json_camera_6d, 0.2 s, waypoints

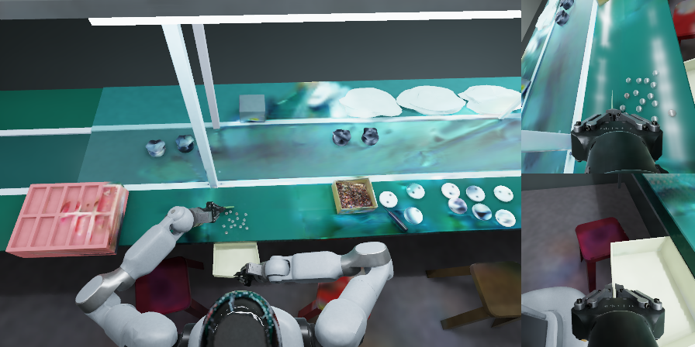R -117 465 1338, -62 32 72, 11 -87 48, 6. L -166 161 1374, 47 -6 88, 9 100 2, 1. Camera 1345, 1 -49 -87
{"right": {"position": [-0.117, 0.465, 1.338], "rotation": [-0.777, -0.378, -0.503, 0.110, -0.868, 0.484], "gripper": 0.006}, "left": {"position": [-0.166, 0.161, 1.374], "rotation": [0.876, -0.071, -0.477, 0.091, 0.996, 0.019], "gripper": 0.001}}

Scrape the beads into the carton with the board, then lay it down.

{"right": {"position": [-0.117, 0.465, 1.338], "rotation": [-0.777, -0.377, -0.504, 0.109, -0.869, 0.483], "gripper": 0.000}, "left": {"position": [-0.164, 0.158, 1.375], "rotation": [0.875, -0.072, -0.478, 0.093, 0.995, 0.021], "gripper": 0.000}}
